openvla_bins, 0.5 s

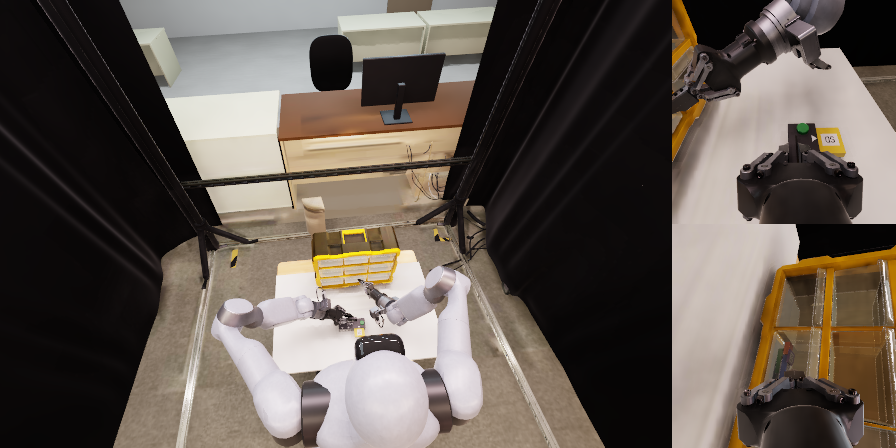R 118 289 1448, -53 -37 77, -23 -81 -55, 0. L 85 459 1347, 78 35 51, 7 77 -63, 13. Camera 1383, -3 -63 -78

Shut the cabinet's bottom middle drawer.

130 150 109 127 128 128 0 128 128 128 128 128 128 5
